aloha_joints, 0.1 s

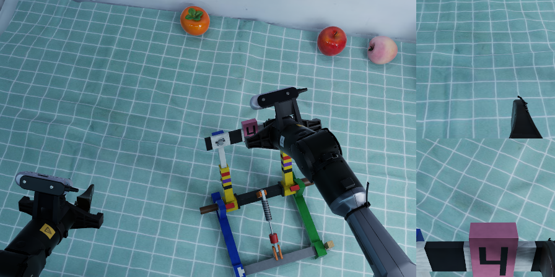R joints 31 99 -85 -5 43 7, 404 -63 221, 55 25 -79, 42 -91 0, 1. L joints -2 34 -35 -3 43 1, 211 280 237, 79 -5 -61, -6 -100 0, 39. Camera -5 3 1022, 41 6 -91, 15 -99 0
[-0.031, 0.595, -0.615, -0.056, 0.749, 0.012, 0.39, 0.542, 1.719, -1.483, -0.084, 0.746, 0.130, 0.01]

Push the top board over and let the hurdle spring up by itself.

[-0.031, 0.595, -0.615, -0.056, 0.749, 0.012, 0.40, 0.520, 1.923, -1.748, -0.037, 0.950, 0.083, 0.01]
